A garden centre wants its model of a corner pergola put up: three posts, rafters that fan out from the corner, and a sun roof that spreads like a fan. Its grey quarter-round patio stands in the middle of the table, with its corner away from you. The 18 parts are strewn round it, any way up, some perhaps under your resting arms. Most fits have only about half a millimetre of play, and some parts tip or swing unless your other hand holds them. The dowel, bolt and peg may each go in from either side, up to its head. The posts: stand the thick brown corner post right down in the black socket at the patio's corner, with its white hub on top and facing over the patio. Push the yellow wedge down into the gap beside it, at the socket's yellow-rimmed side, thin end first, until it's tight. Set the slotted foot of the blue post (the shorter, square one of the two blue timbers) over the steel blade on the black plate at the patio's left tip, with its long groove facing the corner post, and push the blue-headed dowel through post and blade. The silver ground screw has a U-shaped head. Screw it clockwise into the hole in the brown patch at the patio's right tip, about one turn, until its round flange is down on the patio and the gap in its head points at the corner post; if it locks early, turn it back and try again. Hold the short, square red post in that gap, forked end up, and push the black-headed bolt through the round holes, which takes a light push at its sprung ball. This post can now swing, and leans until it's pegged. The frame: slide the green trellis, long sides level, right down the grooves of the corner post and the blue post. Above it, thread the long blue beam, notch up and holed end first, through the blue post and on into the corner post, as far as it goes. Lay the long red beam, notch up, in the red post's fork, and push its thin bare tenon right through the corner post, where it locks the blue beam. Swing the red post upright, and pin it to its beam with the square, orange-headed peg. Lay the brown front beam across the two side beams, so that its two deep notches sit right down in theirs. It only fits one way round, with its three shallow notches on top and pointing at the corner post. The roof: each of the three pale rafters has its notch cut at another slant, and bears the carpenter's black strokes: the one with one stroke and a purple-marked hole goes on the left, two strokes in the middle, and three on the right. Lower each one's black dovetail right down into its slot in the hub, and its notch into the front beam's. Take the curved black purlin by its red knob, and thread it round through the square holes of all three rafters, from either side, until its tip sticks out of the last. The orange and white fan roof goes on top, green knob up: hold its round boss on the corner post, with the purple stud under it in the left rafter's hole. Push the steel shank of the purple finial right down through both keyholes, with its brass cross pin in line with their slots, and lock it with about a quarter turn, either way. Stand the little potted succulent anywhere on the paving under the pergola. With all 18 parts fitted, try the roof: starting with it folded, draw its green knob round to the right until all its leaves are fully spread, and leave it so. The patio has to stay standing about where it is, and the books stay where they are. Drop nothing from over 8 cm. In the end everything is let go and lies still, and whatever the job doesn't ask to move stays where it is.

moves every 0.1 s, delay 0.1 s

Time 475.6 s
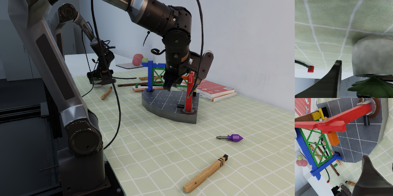C520 R524543405511569572459569441029 L426578526461569561417502444081

L499511504
L500510503
L501508501
L502507500
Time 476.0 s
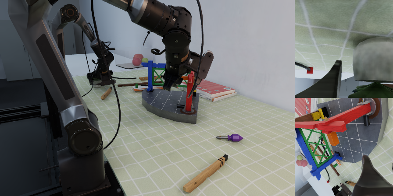C520 R524543405511569572459569441029 L425580527461569561417502444081

L502506499
L502506499
L502506498
L502506498
L502506499
L502506499
L502506499
L502505498
L502505498
L502504499
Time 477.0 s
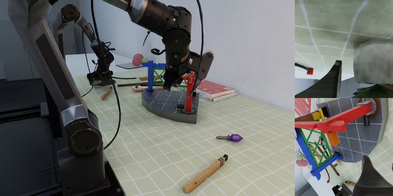C520 R524543405511569572459569441029 L425580527461569561417502444081

L502504499
L502504499
L501504499
L502504499
L502503499
L501503499
L502503499
L502503499
L501503499
L502503499
L502503499499500500460
L501503499499500500460
L501503499499500500460
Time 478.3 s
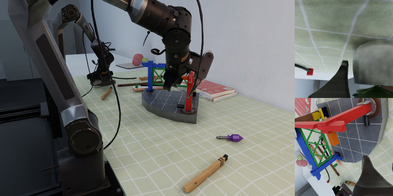C520 R524543405511569572459569441029 L425580527461569561417502444067

L502503499499500500460
L502503499499500500460
L502503499499500500460
L502503499
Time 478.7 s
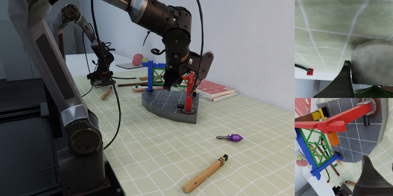C520 R524543405511569572459569441029 L425580527461569561417502444062

L502503499
L501503499
L501503499
L501502499
L501502499
L501502499
L501502499
L501503499
L501502499
L501502499
L501502499
L501502499
L501487499
L501473499
L513466493499508497490
L524463488500515496490
L530465483500520495490
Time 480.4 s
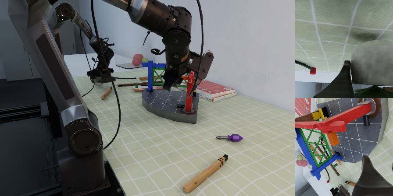C520 R524543405511569572459569441029 L428575525465572560414502448062

L531467481500522494490
L529467479500522494490
L527468478500522494490
L524468476500522493490
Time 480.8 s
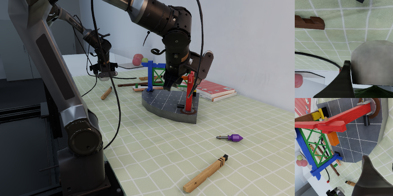C520 R524543405511569572459569441029 L438567519486575564404506472062

L522469475500522493490
L520469474500522493490
L519469474500522494490
L517470473500522494490
